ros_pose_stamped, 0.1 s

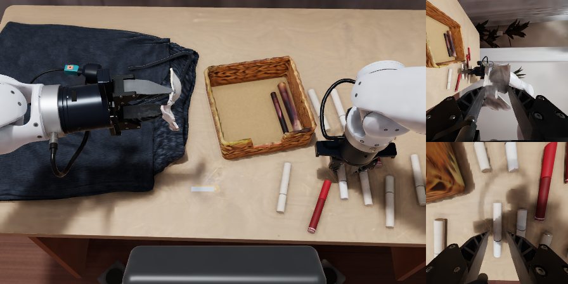R 400 -243 23, 0 0 -100, -2 -100 0, 28. L 394 76 273, 14 -99 -9, 1 -8 100, 39. Camera 8 3 851, 48 1 -88, 0 -100 -1
right_pose: {position: {x: 0.3997, y: -0.2426, z: 0.0233}, orientation: {x: -1.000, y: 0.011, z: 0.001, w: 0.001}}
right_gripper: {position: 0.0282}
left_pose: {position: {x: 0.3936, y: 0.0764, z: 0.2732}, orientation: {x: 0.735, y: 0.051, z: 0.047, w: 0.675}}
left_gripper: {position: 0.0387}

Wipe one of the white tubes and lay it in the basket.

right_pose: {position: {x: 0.3997, y: -0.2427, z: 0.0183}, orientation: {x: -1.000, y: 0.010, z: 0.000, w: 0.000}}
right_gripper: {position: 0.0284}
left_pose: {position: {x: 0.3935, y: 0.0766, z: 0.2729}, orientation: {x: 0.735, y: 0.051, z: 0.046, w: 0.674}}
left_gripper: {position: 0.0000}
